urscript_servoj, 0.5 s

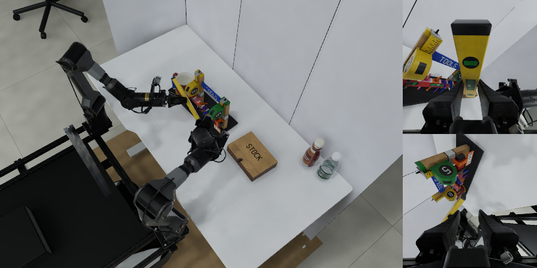R joints 17 71 -51 53 53 43, 248 -102 199, 28 74 -61, -69 -28 -66, 39. L joints -56 80 -30 -27 -50 -26, 281 31 210, 81 -58 -1, -40 -57 72, 28. Camera -151 -672 1291, 31 42 -85, 81 -59 0
servoj([0.2964, 1.2428, -0.8837, 0.9335, 0.9203, 0.7473]) # right
rq_move(156) # right
servoj([-0.9841, 1.3945, -0.5226, -0.4727, -0.8680, -0.4541]) # left
rq_move(183) # left

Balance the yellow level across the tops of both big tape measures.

rq_move(155) # right
servoj([-0.9728, 1.4783, -0.6347, -0.5697, -0.8843, -0.7972]) # left
rq_move(255) # left
